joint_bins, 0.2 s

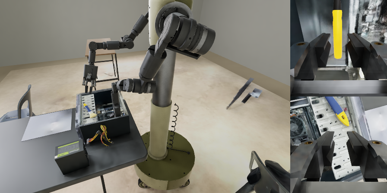R joints -51 93 73 -54 26 76 -78, 609 -87 257, 19 36 -91, 98 0 20, 19. L joints -109 -113 166 -34 -15 61 -87, 381 63 44, 0 0 -100, 30 -95 0, 26. Torso joints 386. Base. Camera 204 899 876, -2 -82 -56, -100 3 0

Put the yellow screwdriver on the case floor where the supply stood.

128 128 128 128 128 128 128 64 136 128 104 109 151 147 135 90 128 128 128 128
